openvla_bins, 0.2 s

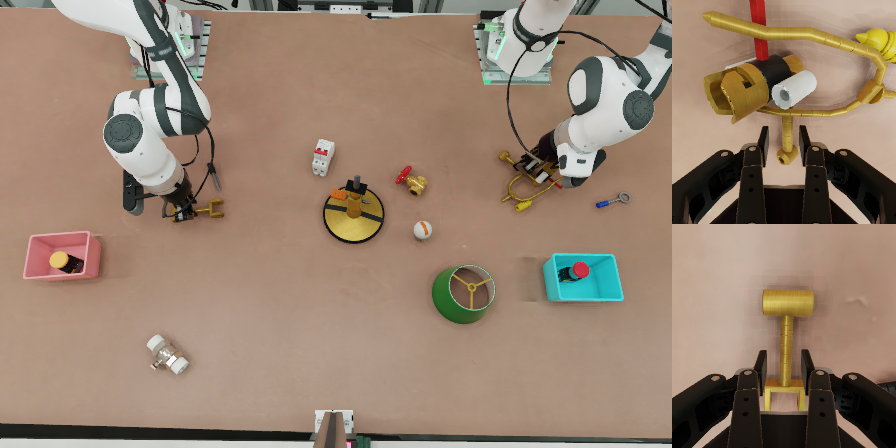R -364 -41 1064, 1 34 94, -16 -93 34, 34. L 493 -163 1112, -18 14 97, -73 65 -23, 34. Camera 1027, 0 -34 -94

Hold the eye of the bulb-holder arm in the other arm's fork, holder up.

128 128 128 128 128 128 99 128 129 131 128 128 128 99
